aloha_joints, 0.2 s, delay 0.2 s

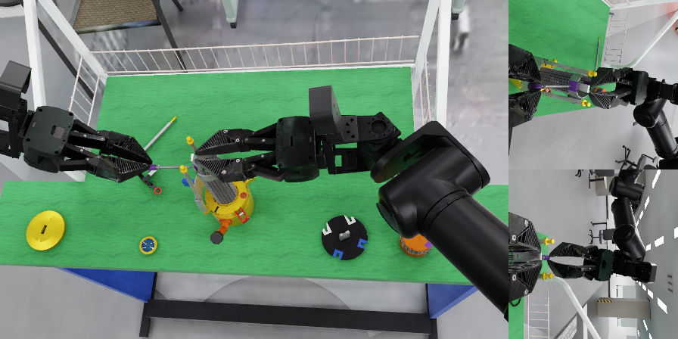R joints -47 -45 74 -83 -61 -16 55, 442 14 235, -8 99 -7, 100 8 -2, 11. L joints -37 56 -43 -101 42 29 -65, 437 112 215, -5 -87 -49, -98 -5 18, 8. Camera 160 -200 874, 38 19 -91, 10 -98 -16
[-0.650, 0.978, -0.750, -1.768, 0.726, 0.504, -1.142, 0.09, -0.815, -0.790, 1.290, -1.444, -1.064, -0.280, 0.965, 0.12]

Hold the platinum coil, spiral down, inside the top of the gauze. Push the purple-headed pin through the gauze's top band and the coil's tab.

[-0.649, 0.978, -0.750, -1.768, 0.725, 0.503, -1.141, 0.00, -0.813, -0.782, 1.291, -1.432, -1.058, -0.285, 0.970, 0.00]
